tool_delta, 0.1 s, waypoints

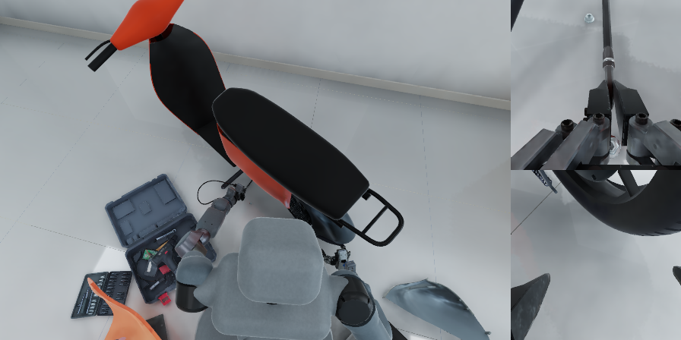R 404 1419 376, -14 59 80, 98 -1 18, 101. L -61 1480 751, 40 63 67, 86 0 -52, 6. Camera 1515, 0 86 52, 100 0 0

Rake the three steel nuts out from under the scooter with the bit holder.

L496496509499493500494
